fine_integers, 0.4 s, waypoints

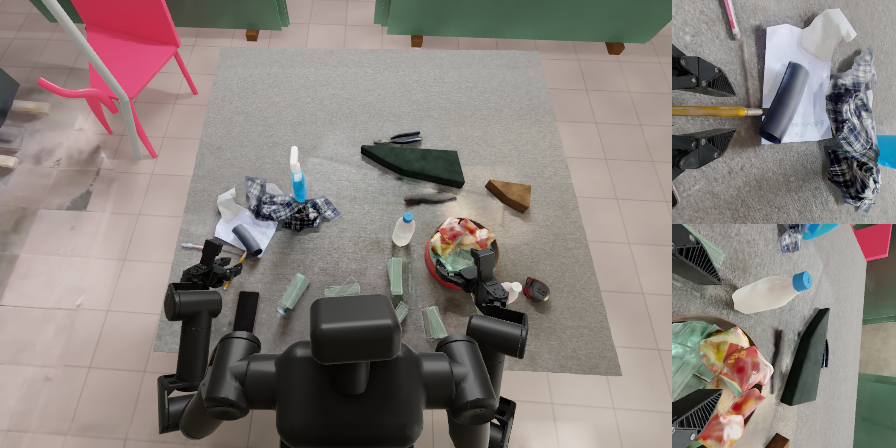R 373 -330 176, 78 23 -58, 27 -96 -1, 108. L 366 388 55, 53 -23 -82, -40 -92 0, 40. Camera -6 12 1238, 41 2 -91, 2 -100 -2
37274,-32971,17610,-26547,-3602,-13570,10800,36586,38784,5473,28242,-5841,8969,3998

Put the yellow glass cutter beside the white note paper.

37274,-32971,17610,-26547,-3602,-13570,10800,36682,38966,2535,28227,-5811,8932,3907
